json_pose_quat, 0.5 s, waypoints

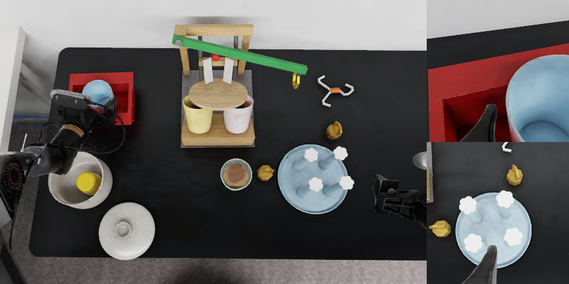R 227 -323 327, 54 -7 -84, -13 -99 0, 86. L 505 283 72, 85 -21 -49, -24 -97 -1, 83. Camera 149 -6 859, 28 -1 -96, -2 -100 0
{"right": {"position": [0.227, -0.323, 0.327], "rotation": [0.018, 0.957, -0.060, 0.283], "gripper": 0.086}, "left": {"position": [0.505, 0.283, 0.072], "rotation": [0.058, 0.856, -0.107, 0.502], "gripper": 0.083}}

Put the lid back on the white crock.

{"right": {"position": [0.228, -0.323, 0.327], "rotation": [0.018, 0.957, -0.060, 0.284]}, "left": {"position": [0.440, 0.285, 0.106], "rotation": [0.049, 0.874, -0.108, 0.471], "gripper": 0.079}}
